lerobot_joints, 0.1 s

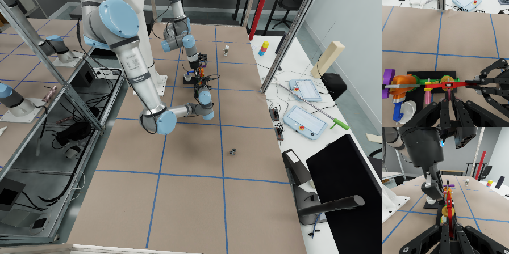R joints 41 -62 67 17 129 9, 448 -135 146, -3 89 -46, 100 5 3, 12. L joints -21 -150 -90 -78 -89 -80, 416 -74 166, 26 2 -97, 7 -100 0, 11. Camera 402 -1118 1009, -2 56 -83, 100 6 1
{"right_j1.pos": 40.9, "right_j2.pos": -61.9, "right_j3.pos": 67.3, "right_j4.pos": 17.2, "right_j5.pos": 129.5, "right_j6.pos": 9.3, "right_grip.pos": 14, "left_j1.pos": -21.4, "left_j2.pos": -150.4, "left_j3.pos": -89.7, "left_j4.pos": -77.5, "left_j5.pos": -89.3, "left_j6.pos": -79.7, "left_grip.pos": 13}

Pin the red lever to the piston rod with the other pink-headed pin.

{"right_j1.pos": 40.9, "right_j2.pos": -61.9, "right_j3.pos": 67.3, "right_j4.pos": 17.2, "right_j5.pos": 129.5, "right_j6.pos": 9.3, "right_grip.pos": 0, "left_j1.pos": -21.7, "left_j2.pos": -150.4, "left_j3.pos": -89.5, "left_j4.pos": -77.7, "left_j5.pos": -89.4, "left_j6.pos": -79.6, "left_grip.pos": 0}
